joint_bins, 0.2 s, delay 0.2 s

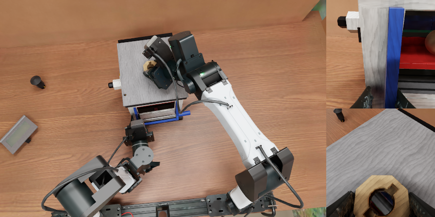R joints 22 101 99 -42 -21 -15, 424 -2 290, 48 59 -65, 75 -66 -5, 46. L joints -52 106 21 74 -56 -10, 319 73 127, 99 9 -12, 9 -100 2, 22. Camera 54 -9 947, 34 -2 -94, -9 -100 -1

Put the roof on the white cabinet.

128 129 128 128 128 128 0 128 128 128 128 128 128 60
